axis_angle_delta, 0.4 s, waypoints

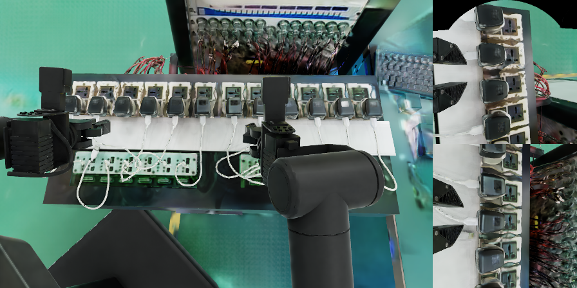R 495 -22 95, 39 41 -82, 73 -68 1, 26. L 218 260 84, 39 35 -85, 67 -74 0, 27. Camera 229 -148 724, 24 26 -94, 73 -68 0

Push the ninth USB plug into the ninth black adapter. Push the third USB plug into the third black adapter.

right position: -2.9 4.8 -1.1; rotation: 0.70 -0.62 -0.35 6.5; gripper: 2.7
left position: -1.2 2.6 -1.2; rotation: 0.62 -0.67 0.41 7.6; gripper: 2.7
